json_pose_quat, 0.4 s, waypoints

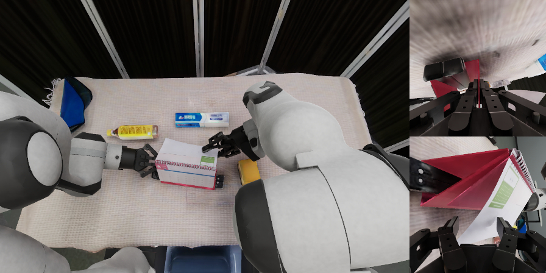R 407 3 93, -32 80 -51, 10 56 82, 56. L 368 181 47, 8 -88 -47, 97 -4 24, 2. Camera 164 0 860, 37 4 -93, 8 -100 -1
{"right": {"position": [0.407, 0.003, 0.093], "rotation": [0.167, 0.031, -0.868, -0.467], "gripper": 0.056}, "left": {"position": [0.368, 0.181, 0.047], "rotation": [0.423, 0.661, 0.548, -0.290], "gripper": 0.002}}

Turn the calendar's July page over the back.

{"right": {"position": [0.410, 0.003, 0.097], "rotation": [0.164, 0.025, -0.871, -0.462]}, "left": {"position": [0.365, 0.180, 0.043], "rotation": [0.415, 0.663, 0.552, -0.289], "gripper": 0.000}}
